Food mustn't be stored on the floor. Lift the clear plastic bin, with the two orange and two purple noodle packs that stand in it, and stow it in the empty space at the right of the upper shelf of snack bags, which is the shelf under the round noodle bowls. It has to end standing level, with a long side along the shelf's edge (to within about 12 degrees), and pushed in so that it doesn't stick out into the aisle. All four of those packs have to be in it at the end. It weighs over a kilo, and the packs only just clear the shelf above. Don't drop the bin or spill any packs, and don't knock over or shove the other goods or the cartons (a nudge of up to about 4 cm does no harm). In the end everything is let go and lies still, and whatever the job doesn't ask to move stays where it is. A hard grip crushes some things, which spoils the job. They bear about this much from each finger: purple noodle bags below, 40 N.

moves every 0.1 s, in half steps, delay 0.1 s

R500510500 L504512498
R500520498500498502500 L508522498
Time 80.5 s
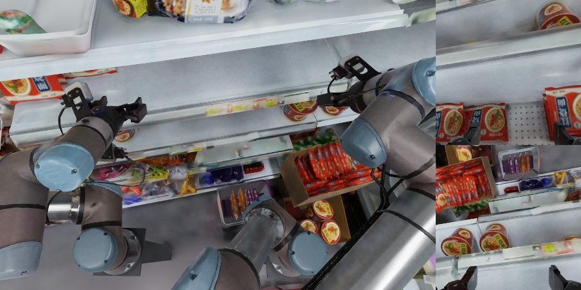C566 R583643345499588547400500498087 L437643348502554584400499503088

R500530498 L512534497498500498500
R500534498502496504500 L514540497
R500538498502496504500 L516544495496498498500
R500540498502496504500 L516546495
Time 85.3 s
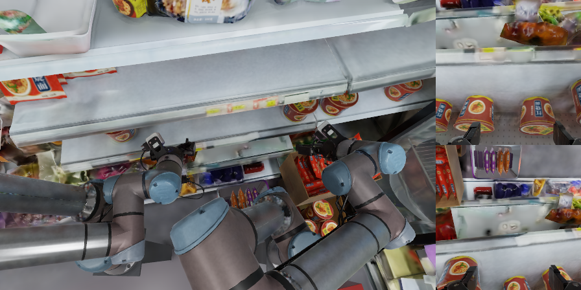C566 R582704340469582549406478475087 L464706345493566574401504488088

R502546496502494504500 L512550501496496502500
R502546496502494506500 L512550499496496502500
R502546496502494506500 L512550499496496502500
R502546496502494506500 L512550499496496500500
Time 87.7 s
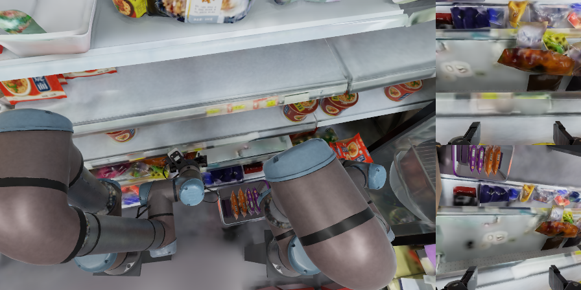C566 R583737338451575545414467461087 L472741344485572567402498481088

R500546496502494504500 L514550497496498502500
R500546496502494504500 L514550497
R498546494502494504500 L514550497
R498546494502494504500 L514550497496500502500
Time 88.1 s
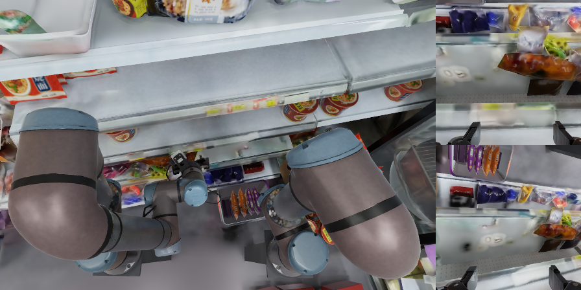C566 R583742337448573544416465459087 L474747344484573566402497480088

R498546494502494504500 L514548497
R498546494502494504500 L514548497
R498546494500494504500 L514548497496500502500
R498546494500496504500 L514548497
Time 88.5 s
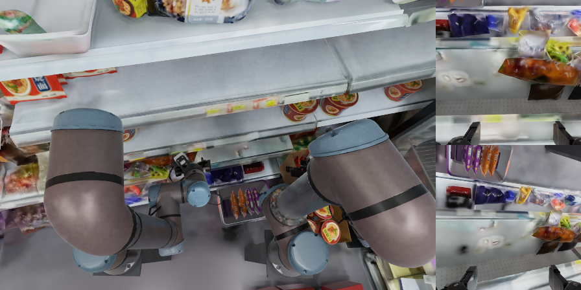C566 R583748337446572543417464456087 L475753344484574565402496480088

R498546494500496504500 L514550497
R498546494502496504500 L514550497
R498546494502496504500 L514550497
R498546494502494504500 L514550497498498502500
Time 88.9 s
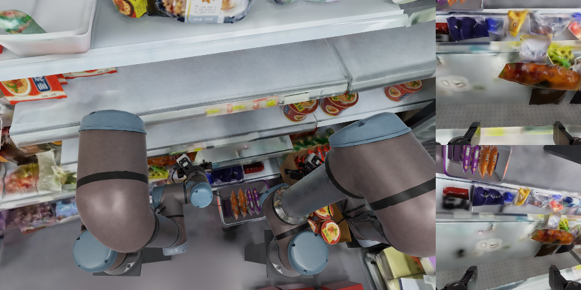C566 R582753336444571542419463455087 L477759343483575564402495480088

R498546494502494504500 L514550497
R498546494502494504500 L514548497
R498546494502496504500 L512550497496500500500
R498546494502496504500 L512550495
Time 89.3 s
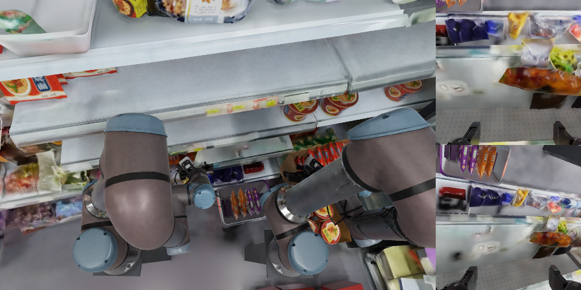C566 R582759335441570542421462453087 L478764343482575564402494479088

R498546494 L512550495
R498544494502496504500 L512550495
R498544494 L512550497498500502500
R498544494502496502500 L512550495
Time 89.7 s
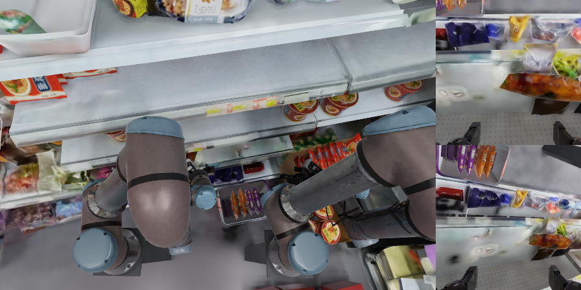C566 R581764334440568541422460451087 L479770342483576563402494480088

R498546494502496502500 L512550495
R498546494502496502500 L512550495
R498546494 L512550495498500500500
R498544494502496502500 L512550497
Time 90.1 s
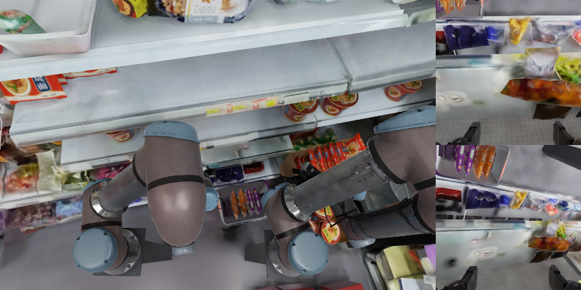C566 R581769334438567541423460450087 L481776342482576562402493480088

R498544494 L512550497
R498544494502496502500 L512550497
R500546494 L512550495498500500500
R500546494504496502500 L512550495
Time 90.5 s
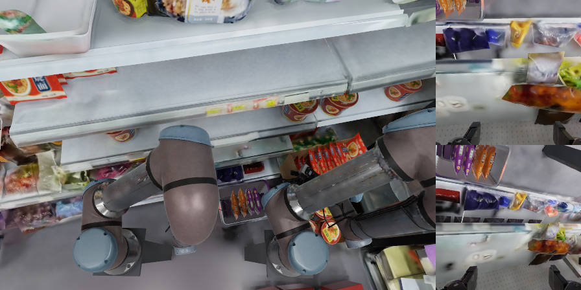C566 R580775333437566540425459448087 L482782342482576562402493480088

R500546494 L512550495
R498546494 L512550495498500500500
R498546494502498502500 L510550494
R498546494 L510550496498500498500
